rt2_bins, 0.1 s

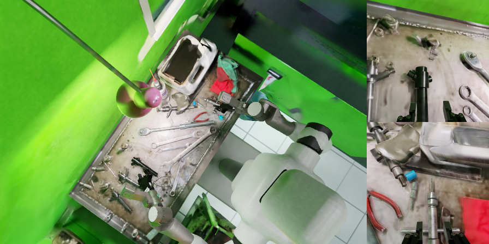R 338 -238 59, 65 13 -75, 19 -98 0, 31. L 447 279 98, 68 -24 -69, -1 -94 33, 39. Camera 358 28 1212, 6 -7 -100, -82 -57 -1

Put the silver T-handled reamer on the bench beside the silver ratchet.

0 138 130 125 128 127 129 149 128 128 128 128 128 128 108
